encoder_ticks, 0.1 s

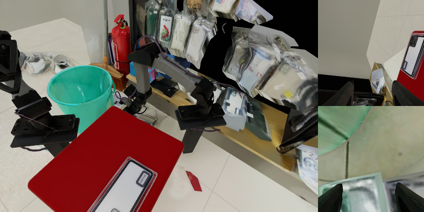R joints 48 165 68 33 -11 6, 246 13 41, 14 44 -89, 72 -66 -22, 58. L joints -143 8 46 -47 1 74, -125 219 640, -80 -58 -15, -5 32 -95, 41. Camera -415 2 861, 65 -18 -74, -18 -98 9
2594,3929,2817,2427,1923,2117,58,424,2140,2570,1517,2062,2885,41

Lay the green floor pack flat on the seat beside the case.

2595,3939,2829,2511,1950,2136,59,424,2140,2570,1517,2062,2885,40
